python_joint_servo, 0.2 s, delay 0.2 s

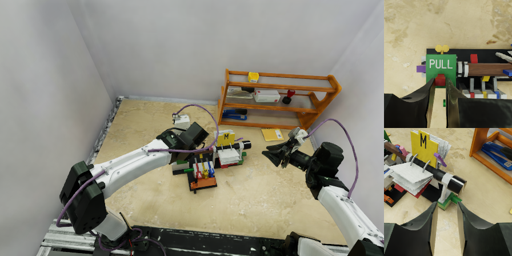R joints -7 66 35 11 -58 -17, 322 -221 198, 64 75 -18, 76 -65 0, 27. L joints -45 90 73 -45 -36 -47, 312 120 164, 68 17 -72, 24 -97 -1, 14. Camera -83 53 819, 62 4 -79, 8 -100 2
right.servo_j([-0.128, 1.150, 0.603, 0.194, -1.012, -0.297])
right.gripper.move(0.027)
left.servo_j([-0.778, 1.566, 1.273, -0.786, -0.632, -0.818])
left.gripper.move(0.014)

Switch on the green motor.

right.gripper.move(0.028)
left.servo_j([-0.779, 1.553, 1.285, -0.797, -0.633, -0.812])
left.gripper.move(0.000)
